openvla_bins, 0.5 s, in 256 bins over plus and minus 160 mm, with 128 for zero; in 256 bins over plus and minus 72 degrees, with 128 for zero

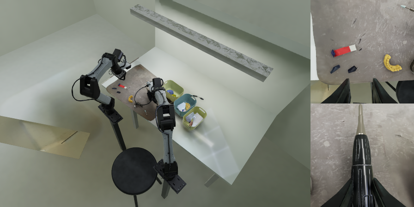R -24 -58 1430, -26 7 96, 89 -36 26, 24. L -243 -191 1391, 18 37 91, 74 56 -37, 29. Camera 1207, 0 -57 -82

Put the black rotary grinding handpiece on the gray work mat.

114 134 175 128 129 130 35 128 128 128 128 128 128 76
